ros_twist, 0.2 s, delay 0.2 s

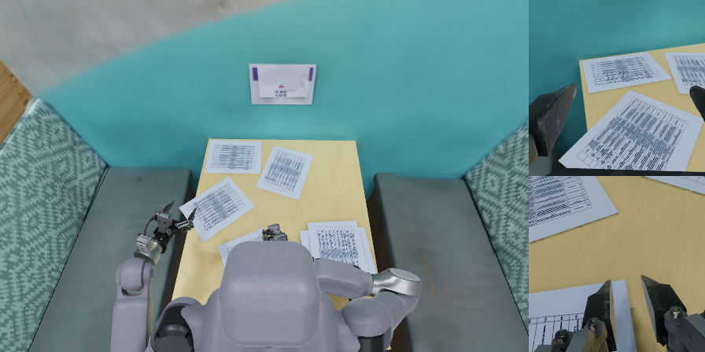R 420 27 51, 72 34 -61, 43 -90 1, 26. L 422 328 245, 94 -27 -22, -28 -96 -3, 88. Camera -83 -5 1198, 56 4 -83, 4 -100 -2

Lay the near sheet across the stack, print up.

right_twist: {linear: {x: -0.005, y: 0.000, z: -0.070}, angular: {x: -0.01, y: 0.01, z: 0.00}}
right_gripper: {position: 0.026}
left_twist: {linear: {x: 0.000, y: 0.000, z: 0.000}, angular: {x: 0.00, y: 0.00, z: 0.00}}
left_gripper: {position: 0.088}
